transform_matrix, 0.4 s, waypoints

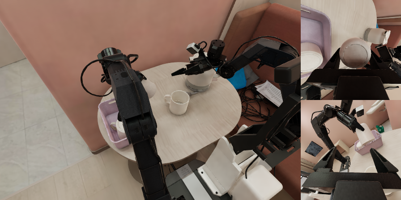R 370 21 238, 1 100 3, 74 1 -67, 94. L 413 191 206, 31 -58 -75, 16 -75 64, 71. Camera -39 373 682, 58 -29 -76, -46 -89 -1
right matrix: 0.672 0.740 0.008 0.370 -0.027 0.013 1.000 0.021 0.740 -0.672 0.029 0.238; gripper: 0.094
left matrix: 0.936 0.160 0.313 0.413 0.322 -0.749 -0.579 0.191 0.142 0.642 -0.753 0.206; gripper: 0.071

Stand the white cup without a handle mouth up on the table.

right matrix: 0.672 0.740 0.007 0.370 -0.026 0.014 1.000 0.021 0.740 -0.672 0.029 0.239
left matrix: 0.974 0.147 0.175 0.386 0.223 -0.453 -0.863 0.132 -0.047 0.879 -0.474 0.244; gripper: 0.030
